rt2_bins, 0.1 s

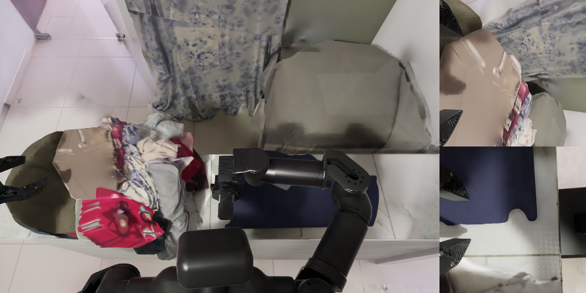R 336 -40 43, -1 -1 -100, 4 100 -1, 54. L 335 502 338, 66 -45 -60, -60 -80 -6, 94. Camera 20 -28 1103, 45 1 -89, 0 -100 -1

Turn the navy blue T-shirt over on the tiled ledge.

0 127 120 140 128 128 124 122 140 111 134 132 127 119 35
